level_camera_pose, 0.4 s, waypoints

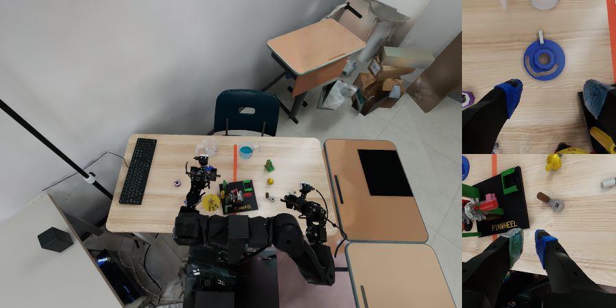R 279 1058 379, -32 75 58, 91 41 -3, 10. L -109 1112 543, 5 77 64, 100 0 -9, 57. Camera 1268, 2 87 50, 100 -2 0
R570764345468575558591541497010 L473778386505577564600500491057

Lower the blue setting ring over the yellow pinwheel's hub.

L472790392503576565600500495058
